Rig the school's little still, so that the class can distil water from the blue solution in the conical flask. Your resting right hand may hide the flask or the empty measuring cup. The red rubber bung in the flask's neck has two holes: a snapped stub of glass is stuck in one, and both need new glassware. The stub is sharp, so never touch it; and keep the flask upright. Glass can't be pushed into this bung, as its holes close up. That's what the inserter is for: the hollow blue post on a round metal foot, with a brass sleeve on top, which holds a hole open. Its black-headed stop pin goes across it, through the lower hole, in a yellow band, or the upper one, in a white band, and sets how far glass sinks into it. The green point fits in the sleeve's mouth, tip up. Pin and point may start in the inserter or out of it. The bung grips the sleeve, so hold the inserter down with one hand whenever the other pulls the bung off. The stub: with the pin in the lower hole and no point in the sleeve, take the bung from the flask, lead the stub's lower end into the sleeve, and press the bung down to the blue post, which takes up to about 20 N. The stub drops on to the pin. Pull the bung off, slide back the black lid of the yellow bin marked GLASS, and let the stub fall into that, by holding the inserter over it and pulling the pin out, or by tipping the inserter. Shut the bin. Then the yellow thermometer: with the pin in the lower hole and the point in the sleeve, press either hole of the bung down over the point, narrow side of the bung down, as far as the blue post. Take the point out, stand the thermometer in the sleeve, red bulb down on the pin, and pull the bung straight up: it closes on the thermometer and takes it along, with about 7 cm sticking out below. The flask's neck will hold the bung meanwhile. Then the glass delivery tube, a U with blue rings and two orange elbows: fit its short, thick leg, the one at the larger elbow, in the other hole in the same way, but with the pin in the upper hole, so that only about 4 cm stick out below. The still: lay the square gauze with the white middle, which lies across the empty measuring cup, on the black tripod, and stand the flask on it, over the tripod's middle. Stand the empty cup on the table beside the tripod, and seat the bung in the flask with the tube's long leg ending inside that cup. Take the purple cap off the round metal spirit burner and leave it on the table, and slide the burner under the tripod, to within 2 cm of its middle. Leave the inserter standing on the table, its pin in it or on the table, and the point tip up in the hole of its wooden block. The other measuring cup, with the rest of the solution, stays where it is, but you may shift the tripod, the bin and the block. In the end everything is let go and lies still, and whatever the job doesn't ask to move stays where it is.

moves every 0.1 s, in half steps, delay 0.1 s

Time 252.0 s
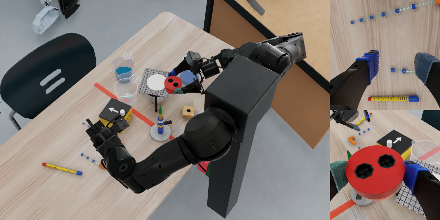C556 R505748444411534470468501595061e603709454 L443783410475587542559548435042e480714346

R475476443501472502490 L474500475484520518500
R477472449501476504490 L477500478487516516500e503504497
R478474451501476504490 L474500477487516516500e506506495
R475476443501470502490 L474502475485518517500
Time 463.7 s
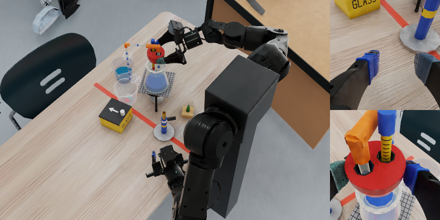C556 R491736470409536478476499597061e591710461 L496788404464533587592500538041e517730326

R493482498499500508490
R494484499499500506490
R494482499499500506490
R494482499498500507490
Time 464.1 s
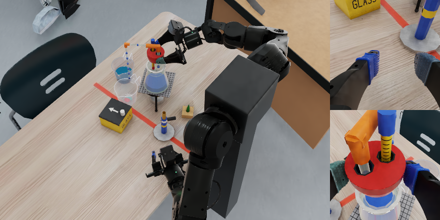C556 R491736470409536478476499597061e591710461 L496788404464533587592500538041e517730326

R494480499499500508490
R493480498499500508490
R493490498499500508490
R493500501499500508490
R494506499498500507490
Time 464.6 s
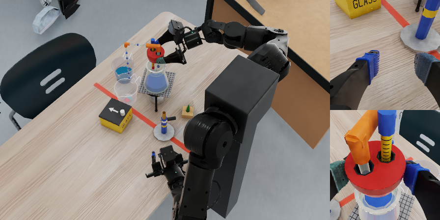C556 R491736471409535479477498597061e590711461 L496788404464533587592500538041e517730326

R493508495495498507490
R493508495496498508490
R492510496498498507490
R493512495498498507490e494498505
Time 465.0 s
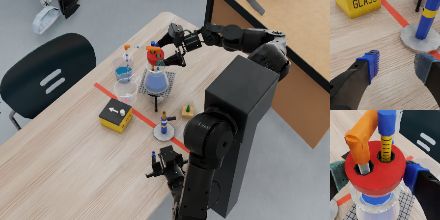C556 R491741471409535478476498597061e589712460 L496788404464533587592500538041e517730326

R493510495496498508490e494496505
R494504499499500506490
R492490506501502507490
R490488500499500508490
